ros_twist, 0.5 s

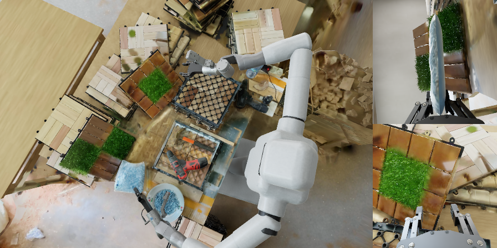R 527 -369 234, 81 1 -58, 0 -100 0, 46. L 584 306 122, 80 -59 -7, -5 4 -100, 16. Camera 364 106 1470, 5 -16 -99, -96 -29 0

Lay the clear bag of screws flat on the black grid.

right_twist: {linear: {x: 0.000, y: 0.000, z: 0.000}, angular: {x: 0.00, y: 0.00, z: 0.00}}
right_gripper: {position: 0.048}
left_twist: {linear: {x: -0.059, y: -0.134, z: 0.096}, angular: {x: -0.02, y: -0.01, z: -0.19}}
left_gripper: {position: 0.000}
